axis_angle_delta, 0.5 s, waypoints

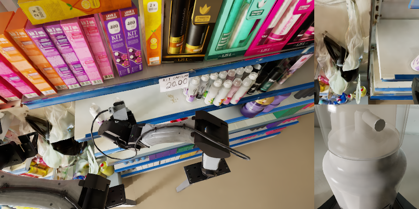R 309 82 91, 94 1 -35, 4 -100 8, 44. L 190 388 253, 83 0 -56, 1 -100 1, 98. Camera -81 18 707, 53 -14 -84, -25 -97 0

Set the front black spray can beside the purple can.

right position: 0.3 2.5 0.4; rotation: 0.21 -0.31 -0.93 16.9; gripper: 0.0
left position: 0.0 0.0 0.0
